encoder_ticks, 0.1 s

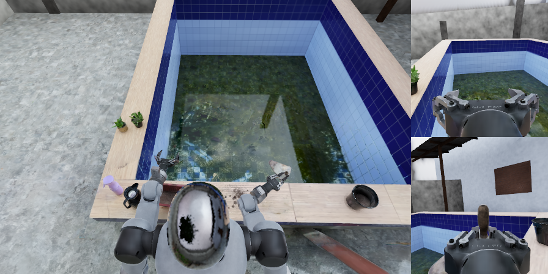R joints -84 73 17 104 12 11 70, 411 -463 203, 56 -83 2, -82 -56 -9, 19. L joints 84 -78 -34 -115 -12 27 5, 547 211 209, 95 -17 -27, -16 -99 3, 102. Camera -112 -18 1330, 56 1 -83, 2 -100 -1
1095,2880,2242,3229,2184,2179,2843,19,2999,1161,1664,735,1908,2351,2110,102

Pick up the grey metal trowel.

1097,2881,2242,3230,2182,2178,2844,0,2999,1161,1664,735,1908,2351,2110,102
